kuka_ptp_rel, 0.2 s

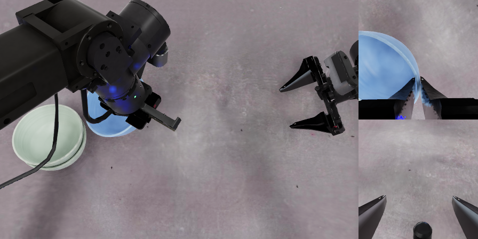R joints -6 137 110 -78 -51 -109, 428 -215 59, -9 78 -61, 99 10 -2, 89. L joints -35 104 95 -66 -4 -4, 336 88 155, 22 -9 -97, -49 -87 -3, 6. Camera 79 4 604, 49 3 -87, 5 -100 0

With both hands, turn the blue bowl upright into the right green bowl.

R: GRIP(88.3)
L: PTP_REL {A1 2.28, A2 -0.67, A3 0.18, A4 -4.85, A5 -1.89, A6 0.00}
L: GRIP(0.0)
